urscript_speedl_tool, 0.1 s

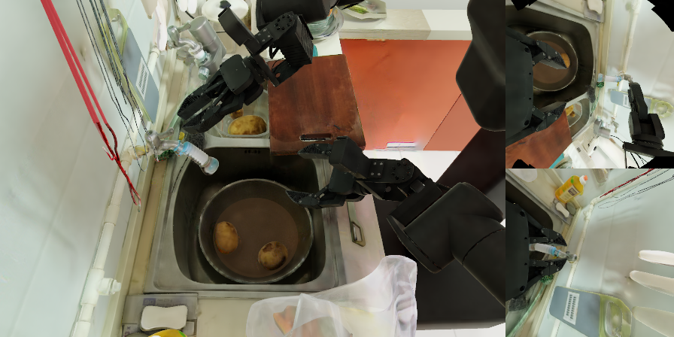R -127 502 461, -80 50 -32, -37 0 93, 33. L 89 613 405, -71 55 44, 31 -31 90, 85. Camera 957, 0 83 56, 100 0 0

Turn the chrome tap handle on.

speedl(in_tool([-0.003, 0.001, 0.095, 0.03, -0.03, 0.01]), a=5) # right
rq_move(190) # right
speedl(in_tool([0.000, 0.000, 0.000, 0.00, 0.00, 0.00]), a=5) # left
rq_move(51) # left
